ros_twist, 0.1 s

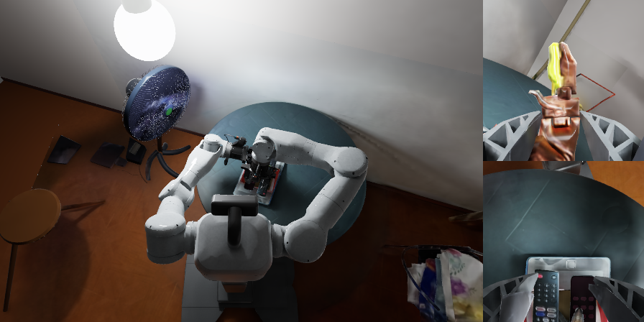R 313 -84 183, -26 8 -96, 30 95 0, 54. L 445 -124 175, -17 -98 -7, -85 11 51, 37. Camera -191 -12 1305, 48 0 -88, 3 -100 2

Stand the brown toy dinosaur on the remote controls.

right_twist: {linear: {x: 0.000, y: 0.000, z: 0.000}, angular: {x: 0.00, y: 0.00, z: 0.00}}
right_gripper: {position: 0.054}
left_twist: {linear: {x: 0.029, y: 0.067, z: -0.048}, angular: {x: -0.41, y: 0.83, z: 0.43}}
left_gripper: {position: 0.000}
